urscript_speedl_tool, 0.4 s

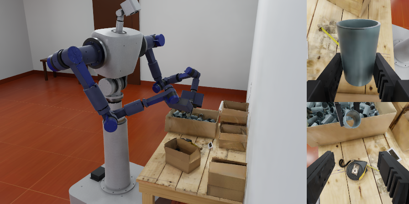R 190 639 1583, 38 71 60, 84 0 -54, 41. L 234 695 1684, -25 76 -59, -96 -11 26, 27. Base. Head 17 63. Camera 893, 0 34 94, 100 0 0

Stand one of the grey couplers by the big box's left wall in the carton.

speedl(in_tool([0.000, 0.000, 0.000, 0.00, 0.00, 0.00]), a=5) # right
rq_move(131) # right
speedl(in_tool([0.101, 0.001, 0.075, -0.30, 0.22, 0.69]), a=5) # left
rq_move(184) # left
set_base([0.000, 0.000, 0.000])
set_head([0.00, 0.00])
